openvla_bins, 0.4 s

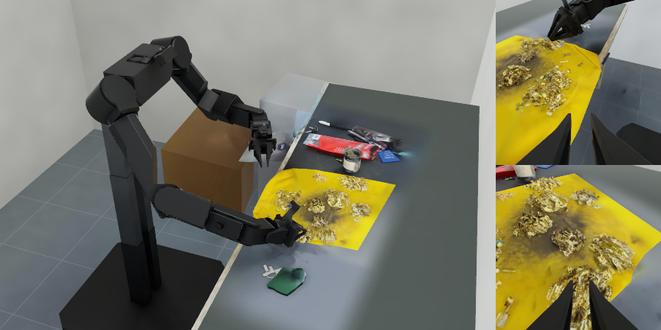R 177 214 1785, 74 7 66, 56 47 -68, 17. L 61 -4 2001, 7 86 -50, -100 5 -7, 20. Camera 1213, 0 -83 -56

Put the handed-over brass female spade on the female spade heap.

127 123 124 127 129 131 43 128 128 128 128 128 128 56
